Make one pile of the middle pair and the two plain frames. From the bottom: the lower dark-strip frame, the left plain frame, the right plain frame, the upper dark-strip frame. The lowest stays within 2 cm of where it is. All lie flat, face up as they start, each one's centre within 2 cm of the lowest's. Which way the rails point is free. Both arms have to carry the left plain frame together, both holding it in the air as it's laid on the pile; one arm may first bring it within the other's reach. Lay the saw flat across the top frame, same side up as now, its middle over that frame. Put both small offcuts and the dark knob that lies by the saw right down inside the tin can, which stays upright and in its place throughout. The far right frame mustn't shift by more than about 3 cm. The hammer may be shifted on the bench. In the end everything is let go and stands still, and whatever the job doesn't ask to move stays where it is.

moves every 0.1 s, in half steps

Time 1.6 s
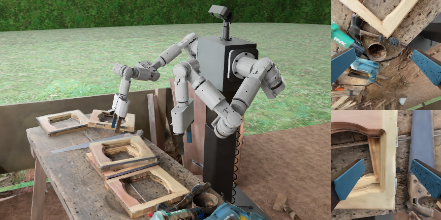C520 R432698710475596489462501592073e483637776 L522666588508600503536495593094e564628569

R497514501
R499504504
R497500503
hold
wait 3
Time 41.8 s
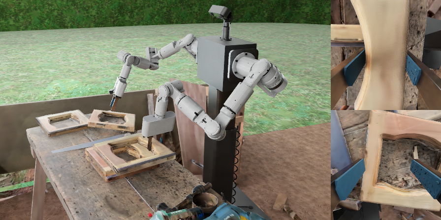C520 R417694791462592488478504598073e483638855 L489696648486596525586499551055e552649598

R481512627499512504500e551480595 L530490413
R484512626499512504500 L530490411
R483510628499512504500 L530488411498498499490
R482512625499512504500 L530488411
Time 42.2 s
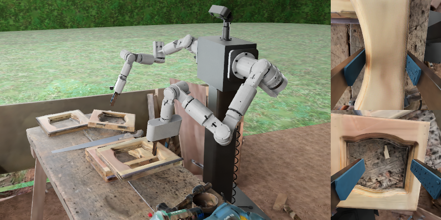C520 R413696815459591490486505599073e492633872 L495693632486596524586499551055e559648587

R483512622499512504500 L530490413
R489524596499508502500 L527492420
R492536567499506502500 L526490429
R497536533 L520492446
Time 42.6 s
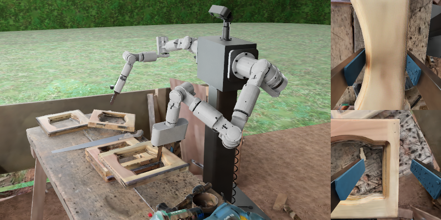C520 R409702836456589491494507600073e500625882 L501691613486596524586500552055e568646576

R500530511 L514496462
R502516501 L506498483
R502504501
hold
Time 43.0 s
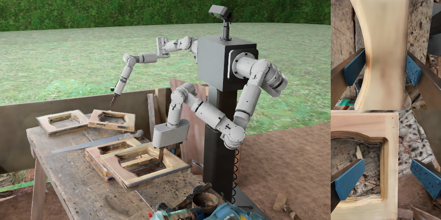C520 R410705836456589491494507600073e501626882 L503690610486596524586499552055e570645574

hold
R502518501
R506534500
R509554499
R509572499503500499500
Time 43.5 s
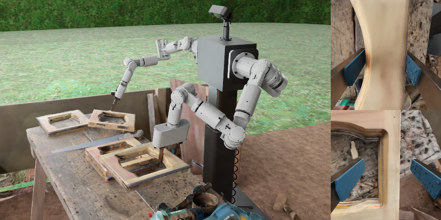C520 R411714836456589492494507600073e502630881 L503690610486596524586499552055e570645574

R506566500
R503552499
R501536498
R501522498
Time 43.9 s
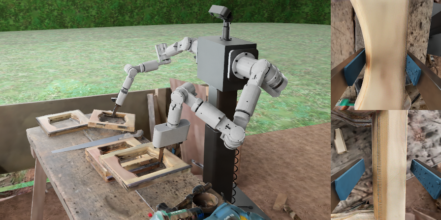C520 R411724836456589492495506600073e502636878 L503690610486596524586499552055e570645574

R500516500
R500514500
R500508500500500500460
R500504500500500500460
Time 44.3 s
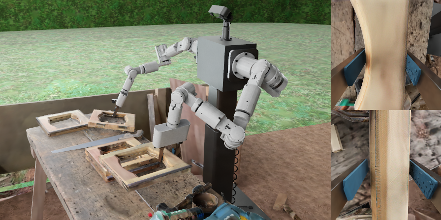C520 R411726836456589492495506600055e503638878 L503690610486596524586499552055e570645574

R500502500500500500460
R500500500500500500460
R500500500500500500460
R500500500500500500460
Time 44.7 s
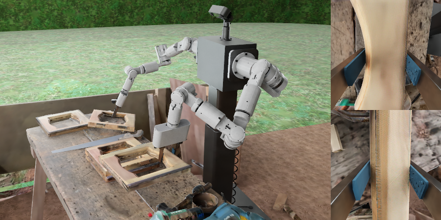C520 R411726836456589492495506600048e503637878 L503690610486596524586499552055e570645574

R500486500
R502472501
R501452496
R502434488
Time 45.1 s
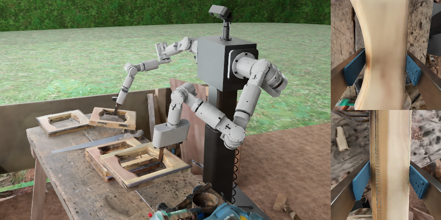C520 R413720836457590493494505600048e502634879 L503690610486596524586499552055e570645574

R504414478
R506404472
R505422444500496500490
R506444419501492498490
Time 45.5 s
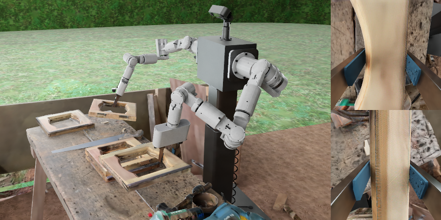C520 R414703827458590493492504600048e498630878 L503690610486596524586499552055e570645574

R506470402501490498490
R507488394500490500490
R510496391501488498490
R509496393499488497490
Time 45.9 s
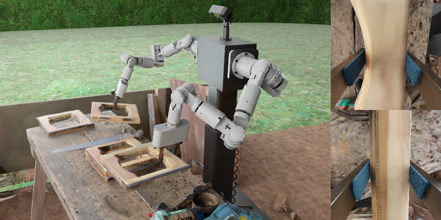C520 R417700805460591490484503599048e490638865 L503690610486596524586499552055e570645574

R508494390499490497490
R507496392501490498490
R510496391501488498490
R510496391501488496490
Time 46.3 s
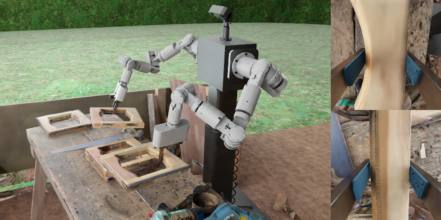C520 R419700782463592488475502597048e482644847 L503690610486596524586499552055e570645574

R510496391501490496490
R511494389499490497490
R511496387499488497490
R510496391501488498490
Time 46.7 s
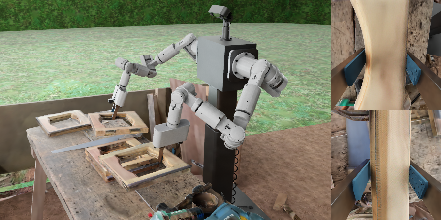C520 R421700759467593486467502595048e477646827 L503690610486596524586499552055e570645574

R513496390501490498490
R513496390501490498490
R513496390501488498490
R513496390499488497490
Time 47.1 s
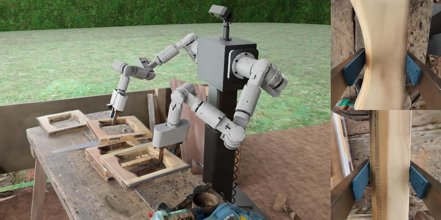C520 R424700736470594485460502591048e476643806 L503690610486596524586499552055e570645574

R513496388499488496490
R511494387501490496490
R513494388501490498490
R513494388501488498490
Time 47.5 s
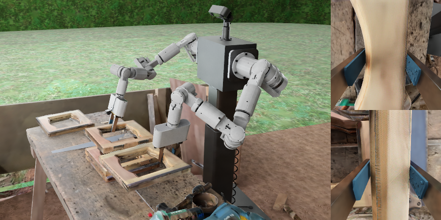C520 R426700712474595484452501588048e478636785 L503690610486596524586499552055e570645574

R512500402501490498490
R510502419499492497490
R506510453
R504518482
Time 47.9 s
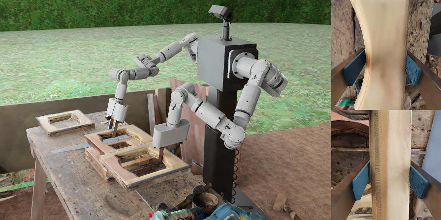C520 R428702699476595483448502585048e482628771 L503690610486596524586499552055e570645574

R501514496
hold
hold
hold
R499516497
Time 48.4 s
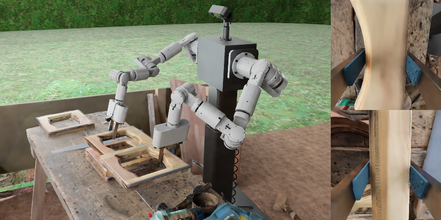C520 R428704699476595483448502585048e483629771 L503690610486596524586499552055e570645574

R499534497
R500534500
R502530501
R502524501
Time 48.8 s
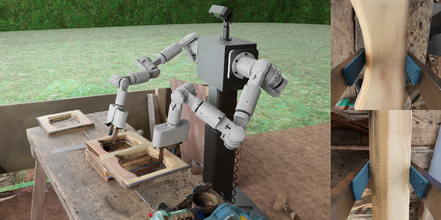C520 R428711699476595483448502585048e484630770 L503690610486596524586499552055e570645574

R501520498
R499518497
R500516500
R500508500500500500525
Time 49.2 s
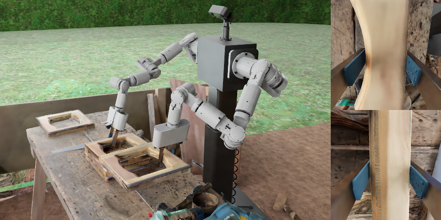C520 R428714698475595482448503585050e485631769 L503690610486596524586499552055e570645574

R500500500499500502525
R500500500500500500520
R499502502502500501506e499494497
R500476500
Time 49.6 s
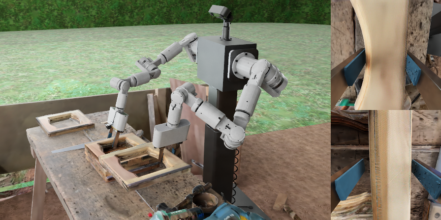C520 R428713698475595482448502586073e484630770 L503690610486596524586499552055e570645574

R502454501
R495430519501500498466 L492500521
R491410537501502498466 L482500543
R478450577503506499477 L472500566
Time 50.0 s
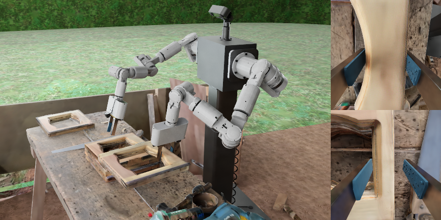C520 R426698703476595482449503586045e480630777 L500691616486596524585499552055e566646578

R470498611503508497490 L466500581498500499490
R470514623504510495500 L464498587
R470514623504510495500 L464498587
R470514623504510495500 L464500587e452490551
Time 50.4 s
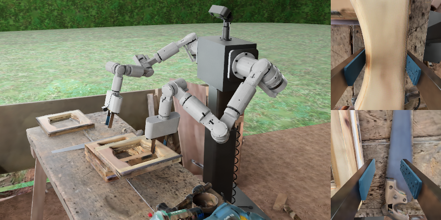C520 R419699729477596486455502589039e474635796 L492691635487596523585499552055e555646589

R470514623503510497500 L466498588e453488553
R471514621501508496500 L464498587
R472516624502508494500 L464500587
R472514624504510495500e501510573 L466498588
